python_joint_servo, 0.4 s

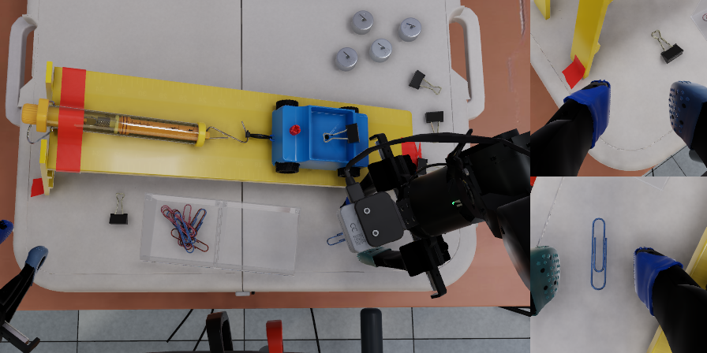R joints 45 29 -84 34 -28 43 58, 242 -121 28, -20 56 -80, 94 34 1, 41. L joints 19 -46 10 89 -27 -24 -1, 222 217 94, 61 -41 -68, -56 -83 0, 37. Camera 204 -35 638, 16 3 -99, 1 -100 -2
right.servo_j([0.790, 0.514, -1.468, 0.590, -0.495, 0.745, 1.021])
right.gripper.move(0.041)
left.servo_j([0.337, -0.796, 0.179, 1.559, -0.475, -0.415, -0.011])
left.gripper.move(0.037)

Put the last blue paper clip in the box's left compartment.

right.servo_j([0.783, 0.486, -1.472, 0.530, -0.500, 0.723, 1.045])
right.gripper.move(0.022)
